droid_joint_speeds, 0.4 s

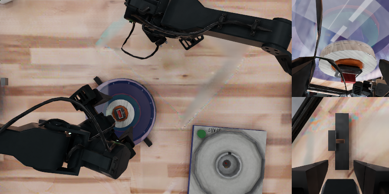R joints -22 130 97 -53 25 -60, 235 -72 37, 43 -10 -90, -73 -62 -28, 40. L joints -16 97 72 -42 -24 135, -36 65 129, 29 -42 -86, 82 57 0, 78. Camera 4 6 856, 0 0 -100, 1 -100 0

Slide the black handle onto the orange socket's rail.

[-0.02, 0.03, -0.05, 0.09, 0.00, -0.02, 0.50, 0.00, 0.00, 0.00, 0.00, 0.00, 0.00, 0.01]
